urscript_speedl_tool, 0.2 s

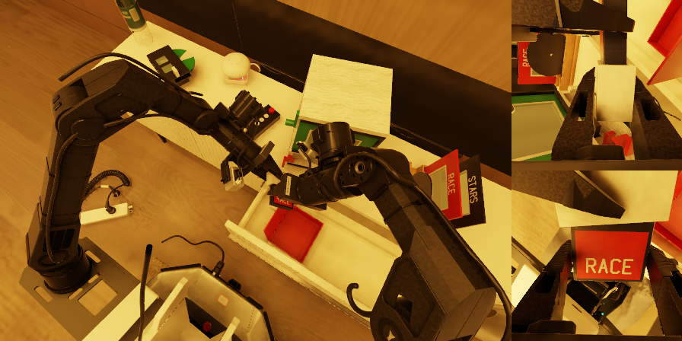R 62 518 147, -48 87 9, 87 49 -12, 56. L 55 528 194, 74 41 -53, -51 86 -4, 22. Camera 919, 0 92 38, 100 0 0

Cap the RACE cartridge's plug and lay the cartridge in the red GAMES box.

speedl(in_tool([0.003, 0.004, 0.008, 0.09, 0.24, -0.18]), a=5) # right
rq_move(219) # right
speedl(in_tool([0.005, 0.000, 0.002, 0.00, 0.00, 0.00]), a=5) # left
rq_move(255) # left
